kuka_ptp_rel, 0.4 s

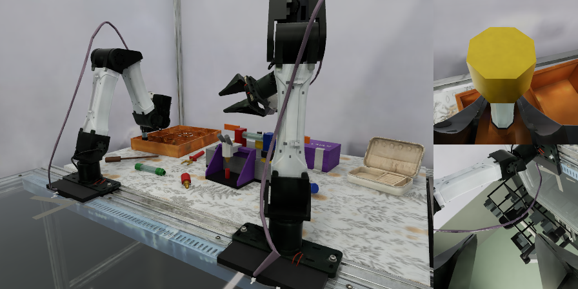R joints 22 92 79 -57 -57 53, 228 -38 254, -13 85 -51, -40 -51 -76, 54. L joints 2 110 42 53 -68 -18, 384 479 102, 33 94 -7, 94 -32 6, 21. Camera -482 -471 350, 81 53 -26, 55 -84 -1

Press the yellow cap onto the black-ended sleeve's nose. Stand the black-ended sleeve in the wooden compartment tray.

R: GRIP(54.4)
L: PTP_REL {A1 0.03, A2 0.19, A3 0.41, A4 -1.90, A5 0.14, A6 -0.57}
L: GRIP(0.0)
